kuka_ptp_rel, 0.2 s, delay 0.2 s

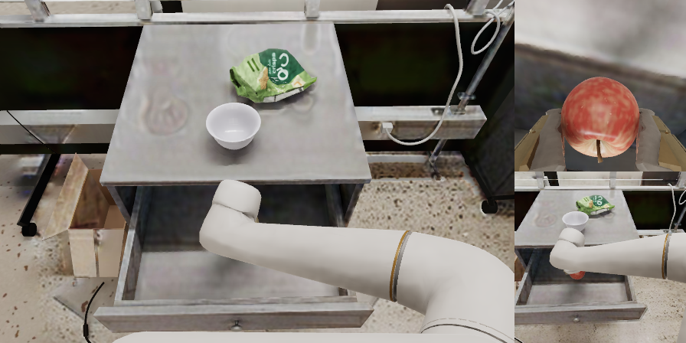R joints 11 18 47 97 -40 57 -121, 576 86 361, 38 0 -93, -21 97 -8, 77. Camera 153 33 1149, 60 1 -80, 1 -100 0

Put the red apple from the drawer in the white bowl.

PTP_REL {A1 -0.31, A2 -2.81, A3 0.12, A4 -2.59, A5 3.66, A6 2.92, A7 -3.41}
GRIP(36.2)
